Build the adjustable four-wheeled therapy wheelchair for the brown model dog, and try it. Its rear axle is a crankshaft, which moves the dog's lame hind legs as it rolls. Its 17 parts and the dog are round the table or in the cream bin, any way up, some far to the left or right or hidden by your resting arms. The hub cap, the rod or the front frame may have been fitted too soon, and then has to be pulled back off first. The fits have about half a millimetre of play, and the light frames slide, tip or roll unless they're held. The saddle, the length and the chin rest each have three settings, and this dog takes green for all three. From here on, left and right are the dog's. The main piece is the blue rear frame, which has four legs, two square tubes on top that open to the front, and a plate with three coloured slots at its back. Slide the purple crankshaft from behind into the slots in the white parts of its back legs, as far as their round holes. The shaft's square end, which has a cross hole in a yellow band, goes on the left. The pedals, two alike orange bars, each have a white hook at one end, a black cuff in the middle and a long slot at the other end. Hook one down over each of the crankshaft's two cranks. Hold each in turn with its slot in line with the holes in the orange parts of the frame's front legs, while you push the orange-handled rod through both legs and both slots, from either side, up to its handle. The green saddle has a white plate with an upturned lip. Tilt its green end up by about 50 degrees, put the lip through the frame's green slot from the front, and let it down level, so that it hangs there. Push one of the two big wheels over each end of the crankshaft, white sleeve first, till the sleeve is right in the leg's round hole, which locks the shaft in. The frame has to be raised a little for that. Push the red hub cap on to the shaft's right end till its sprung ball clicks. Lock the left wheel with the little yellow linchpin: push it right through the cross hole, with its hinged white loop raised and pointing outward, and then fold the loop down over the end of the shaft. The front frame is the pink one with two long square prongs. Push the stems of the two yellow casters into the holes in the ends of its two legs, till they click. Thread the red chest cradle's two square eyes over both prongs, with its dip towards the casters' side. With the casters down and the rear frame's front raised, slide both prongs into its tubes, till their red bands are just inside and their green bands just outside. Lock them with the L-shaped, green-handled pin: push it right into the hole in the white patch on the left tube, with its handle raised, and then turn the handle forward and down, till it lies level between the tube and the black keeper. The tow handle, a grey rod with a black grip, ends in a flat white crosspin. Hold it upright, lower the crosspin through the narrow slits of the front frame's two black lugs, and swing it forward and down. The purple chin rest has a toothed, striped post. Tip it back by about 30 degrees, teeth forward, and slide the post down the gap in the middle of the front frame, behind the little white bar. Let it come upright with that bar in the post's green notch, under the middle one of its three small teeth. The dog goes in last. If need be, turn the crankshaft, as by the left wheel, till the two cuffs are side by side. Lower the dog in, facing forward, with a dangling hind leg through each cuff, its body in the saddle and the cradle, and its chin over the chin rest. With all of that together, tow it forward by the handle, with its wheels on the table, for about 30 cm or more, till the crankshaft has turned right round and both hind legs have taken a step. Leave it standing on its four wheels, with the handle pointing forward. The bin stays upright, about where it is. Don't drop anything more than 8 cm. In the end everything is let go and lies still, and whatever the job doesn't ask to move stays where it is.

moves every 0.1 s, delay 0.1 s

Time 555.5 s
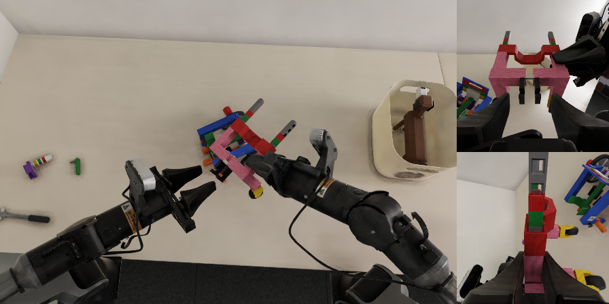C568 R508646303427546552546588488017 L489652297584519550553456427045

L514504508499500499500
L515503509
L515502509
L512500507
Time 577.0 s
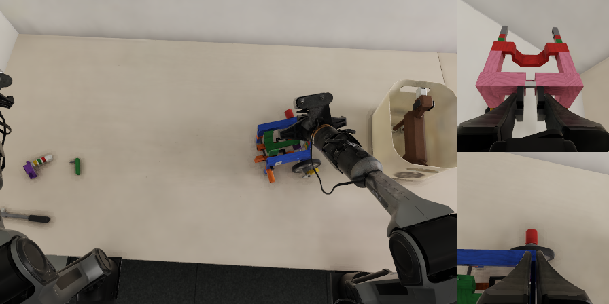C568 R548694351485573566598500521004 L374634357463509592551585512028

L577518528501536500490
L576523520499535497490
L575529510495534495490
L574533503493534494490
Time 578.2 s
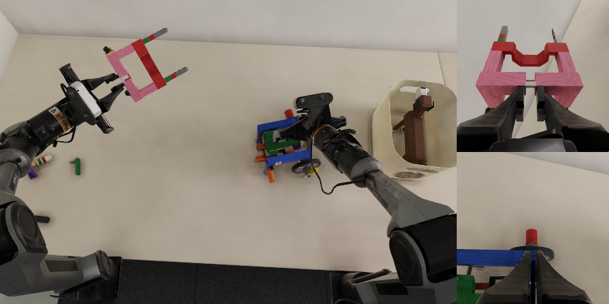C568 R548694351485573566598500521004 L440662355566530569540564434028

L550551460471517490490
L549551459470515491490
L546551458470512492490
L545552459470509494490
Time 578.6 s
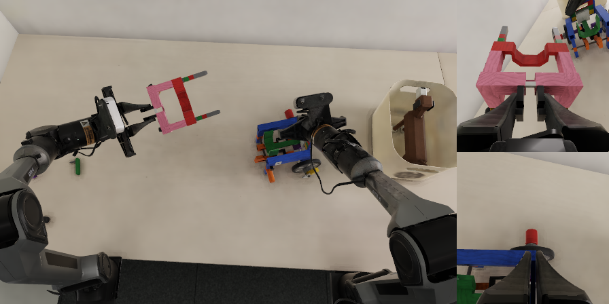C568 R548694351485573566598500521004 L456677343580541543529536411028

L542551458471507496490
L538551458471505498490
L531544463475503500490
L527538467479502501490
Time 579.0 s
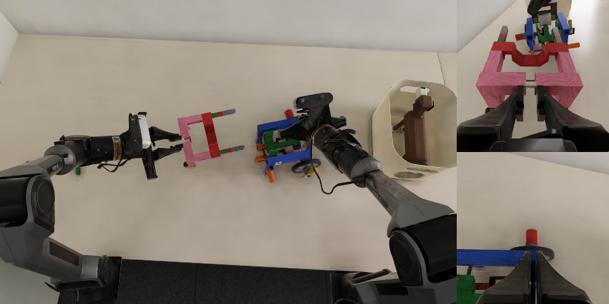C568 R548694351485573566598500521004 L470692329585548521520508402028

L523524481487499501490
L520514492492498501490
L514508498496497501490
L510506500497497501490
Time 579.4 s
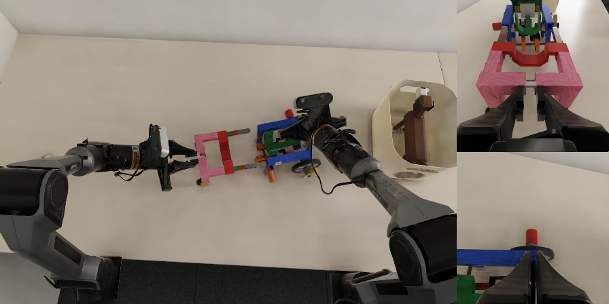C568 R548694351485573566598500521004 L477696325585551515518498402028

L505505501498497501490
L501505501498497501490
L499504502
L498504502
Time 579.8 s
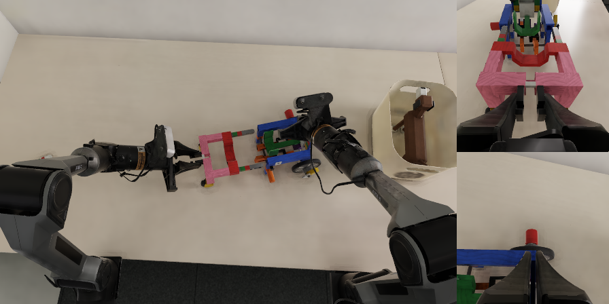C568 R548694351485573566598500521004 L479697325585551515519497402028

L498504501
L498504501
L499504500
L499503499
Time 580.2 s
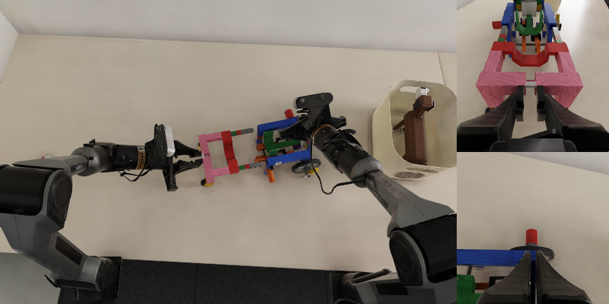C568 R548694351485573566598500521004 L479697325584552516521497402028

L499502498
L500502497
L500501497
L500501498
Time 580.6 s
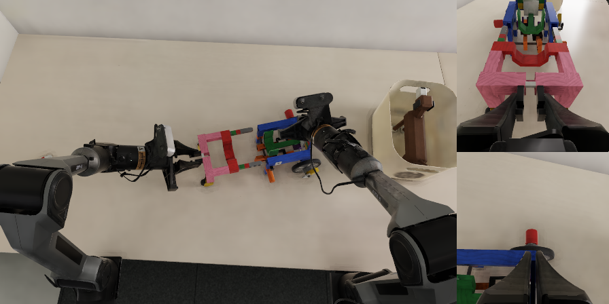C568 R548694351485573566598500521004 L478698325584552516521496402028

hold
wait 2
L503501500500501499490
L505503501500501498490
L505502502
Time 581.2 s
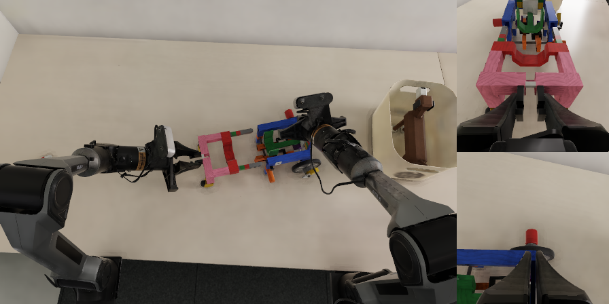C568 R548694351485573566598500521004 L479699325584552516521495402028

L506500503
L507499503501501497490
L506499503501501497490
L504499503
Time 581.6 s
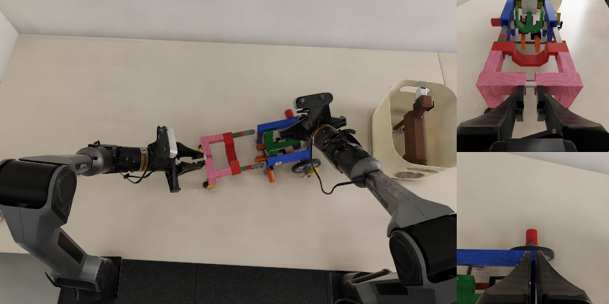C568 R548694351485573566598500521004 L480699325585550515521495402028

L502499503
L501499503
L501499503
L501499503
L501499502
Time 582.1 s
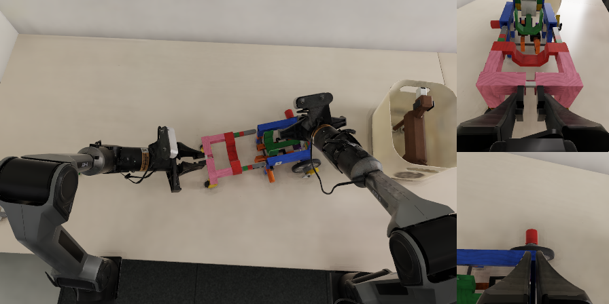C568 R548694351485573566598500521004 L481699325586549515520495402028

L501499502
hold
hold
hold
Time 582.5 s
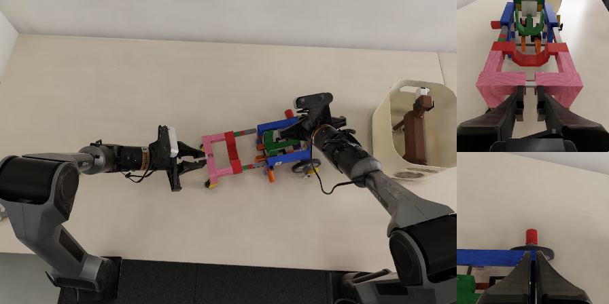C568 R548694351485573566598500521004 L481699326586549515520495402028

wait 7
L501499501
L502499501
L503499501
L503500501500499500490
L503500502
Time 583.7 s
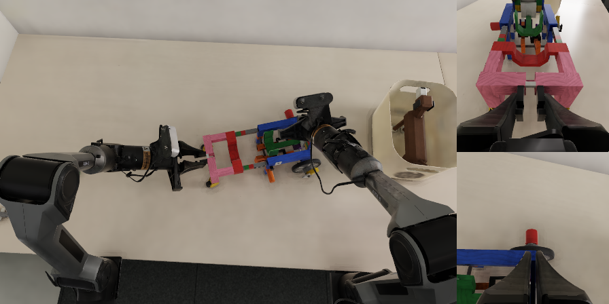C568 R548694351485573566598500521004 L482699326586549515519496402028

L503500502
L503501502
L504501502
L505500502
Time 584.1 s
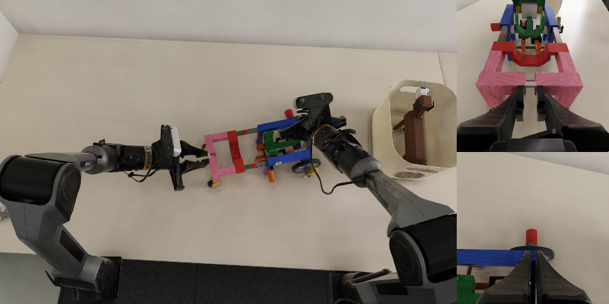C568 R548694351485573566598500521004 L483699326586549516520496402028

L505500502
L506500502
L506499502
L507499502
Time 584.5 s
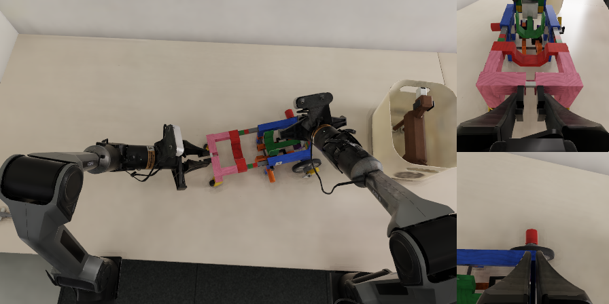C568 R548694351485573566598500521004 L484699326586549516520496402028

L507499502
L508499502
L509499503
L508499503
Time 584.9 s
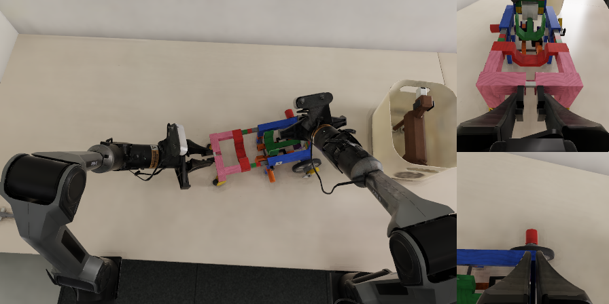C568 R548694351485573566598500521004 L487699327585549516521496402028

L508499502
L508499502
L507500502
L508500502
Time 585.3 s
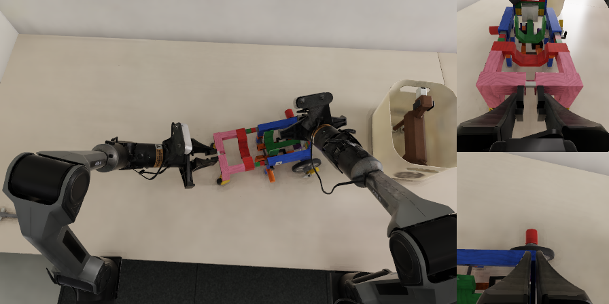C568 R548694351485573567598500521004 L489699327586549516521496402028

L508499502
L507499502
L507499502
L507499502
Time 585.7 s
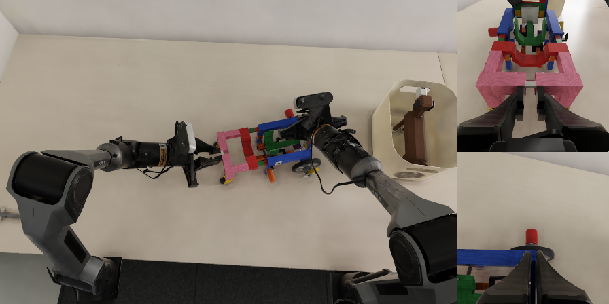C568 R548694351485573567598500521004 L491699328585549516521496402028

L505500502
L503500501
hold
hold
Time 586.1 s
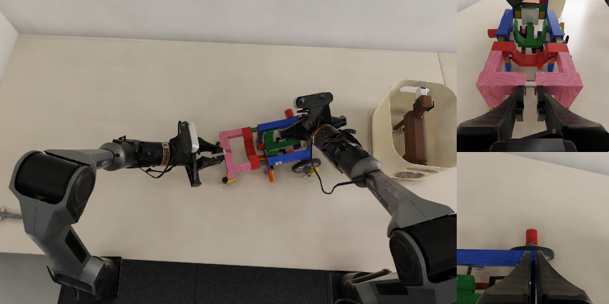C568 R548694351485573567598500521004 L492699328586549516521496402028

hold
L501500501
L502500501
L502500501
L503500501
hold
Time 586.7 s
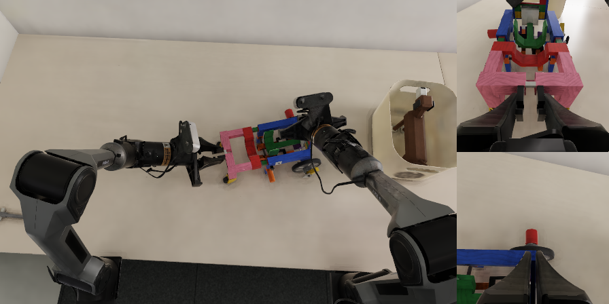C568 R548694351485573567598500521004 L493699328586549516521496402028

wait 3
R501501500
R501502500
R501503500500500501497 L500501500500499501490
R501505500
R502505500500500502497 L500502500500499502490
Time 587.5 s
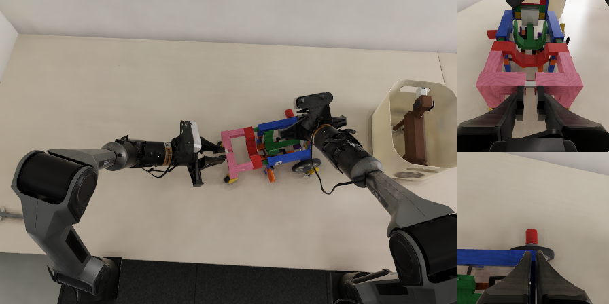C568 R548694351485573567598501522004 L494699328585550516521496402028

R502505500
R502504500
R502503500
R502503500
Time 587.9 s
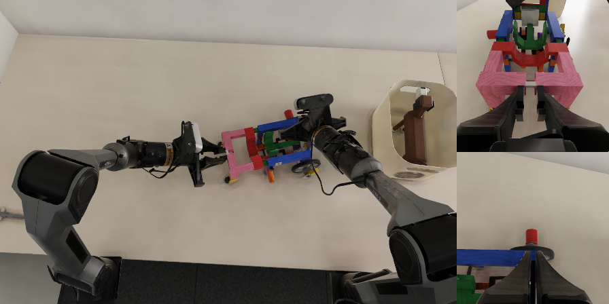C568 R548695351484573567598501522004 L494699328585550516521496402028

R502502500
R501502501
R501502500
hold
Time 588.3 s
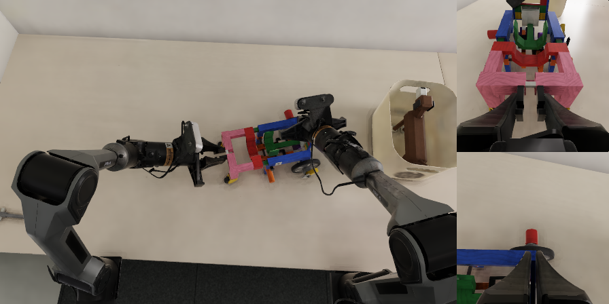C568 R548695351484572567598502521004 L494699328585551516521496402028

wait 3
L500501500
R500502500 L500502499
R500503500 L500502499
R501503499 L500502500
R501503499 L500502500
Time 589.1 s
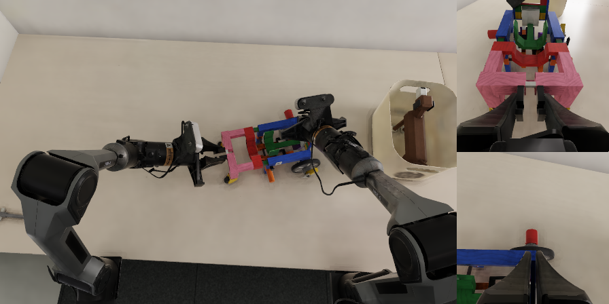C568 R548695351484572567598502521004 L494699328585551517521496402028

R500503499 L500502499
R501503499 L500502499
R501503499 L500502499
R500503499
R500503499 L500502499
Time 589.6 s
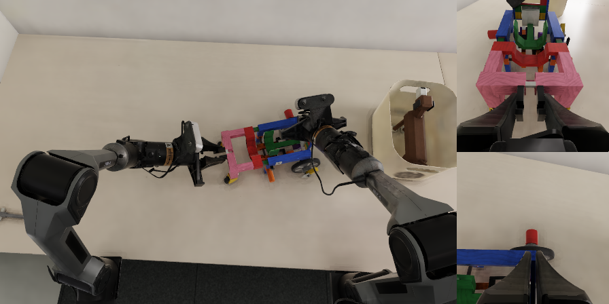C568 R548695351483572567598502522004 L494699329585551517521497402028

R500503499
R500503499
R500502499
R500502499
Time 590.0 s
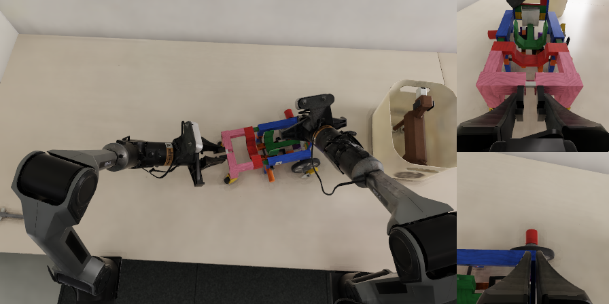C568 R548695351483572567598502521004 L494699329585551517521497402028

R500502499
R500502499
R500502499
hold
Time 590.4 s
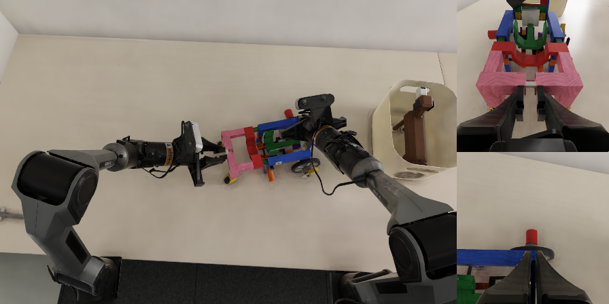C568 R548695351483572567598502521004 L494699329585551517521497402028

hold
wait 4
L500501500500500501514
L500501500500500500510
L500501500500500500508
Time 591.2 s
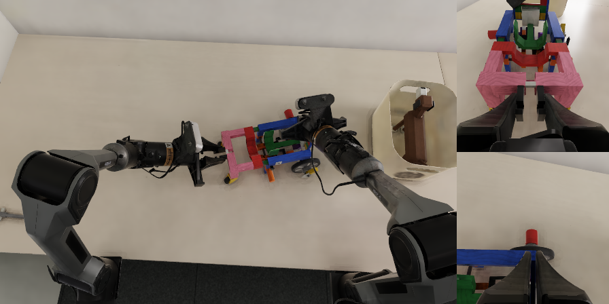C568 R548695351483572567598502521004 L494700328584551517522496402038

hold
L501496501
L501496501
L500497501
L500497501
L500497501
L500497501
L500498501
